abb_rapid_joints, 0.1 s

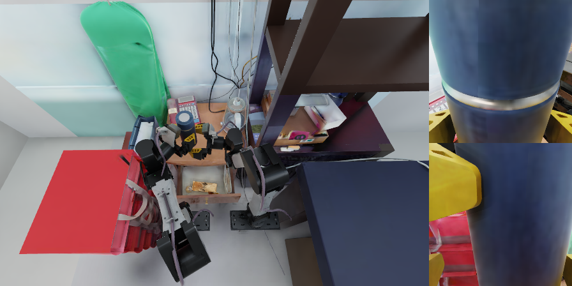R joints 20 101 34 75 -65 8, 294 115 560, 9 99 7, 100 -9 -2, 92. L joints 27 53 28 17 63 7, 297 135 622, 80 -59 -7, -59 -81 0, 66. Camera -95 24 1236, 48 0 -88, -1 -100 0
T_ROB_R: MoveAbsJ [19.8,100.9,34.2,75.1,-64.7,8.4], vmax, fine, tool0;
T_ROB_R: g_MoveTo 92.1;
T_ROB_L: MoveAbsJ [26.7,53.1,28.4,17.0,63.2,6.9], vmax, fine, tool0;
T_ROB_L: g_MoveTo 66.0;

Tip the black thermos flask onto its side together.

T_ROB_R: MoveAbsJ [22.6,102.7,36.8,74.1,-59.8,7.9], vmax, fine, tool0;
T_ROB_R: g_MoveTo 92.3;
T_ROB_L: MoveAbsJ [26.2,53.0,28.4,16.8,65.4,6.1], vmax, fine, tool0;
T_ROB_L: g_MoveTo 55.2;
